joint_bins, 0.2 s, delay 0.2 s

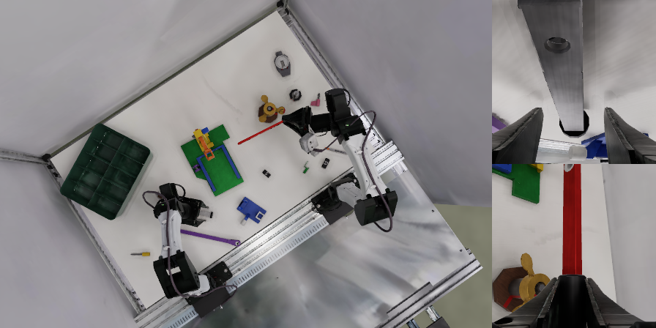R joints -17 75 63 -50 -66 -109, 323 -259 247, 46 81 -36, 70 -8 71, 20. L joints -15 108 60 -52 13 -58, 230 170 20, -20 -20 -96, 70 -72 0, 45. Camera 205 -15 1425, 6 -4 -100, -56 -83 0

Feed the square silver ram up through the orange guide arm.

128 128 128 128 128 128 0 128 128 127 129 128 127 0
